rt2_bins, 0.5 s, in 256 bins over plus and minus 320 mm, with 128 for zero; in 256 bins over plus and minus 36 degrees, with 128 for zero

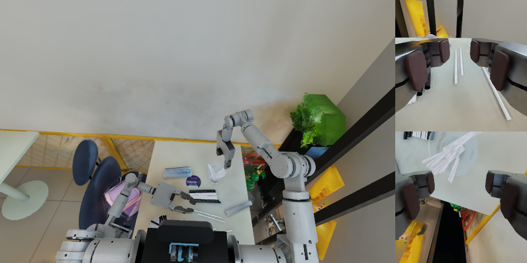R 594 -208 257, 10 -8 -99, 92 39 7, 101. L 320 -19 88, -26 -95 -14, -97 26 4, 47. Camera -53 -19 1335, 64 0 -77, 4 -100 3

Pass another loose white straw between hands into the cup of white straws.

0 128 128 128 128 128 128 0 131 133 117 125 113 141 143
